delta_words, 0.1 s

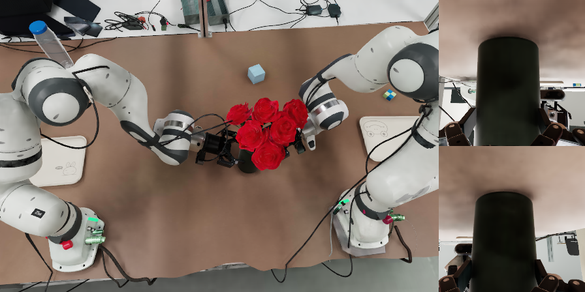R 144 985 460, -87 35 -34, 37 0 -93, 82. L 90 982 453, 94 33 -12, 13 1 99, 82. Camera 1085, -1 90 44, 100 1 0

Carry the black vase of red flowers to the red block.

R left 9 away 3 tipnear 1 tipleft 2 close 20 L right 12 down 6 away 6 tipright 2 close 20
